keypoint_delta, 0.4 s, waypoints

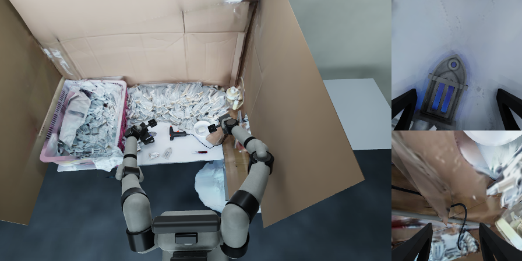R 160 1125 687, 6 94 35, -32 -31 89, 50. L -319 1213 676, 33 92 23, 54 2 -84, 88. Camera 1228, -2 86 51, 100 2 0

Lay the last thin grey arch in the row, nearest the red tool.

R500500500502501496499499504 L502500499494499513508501489
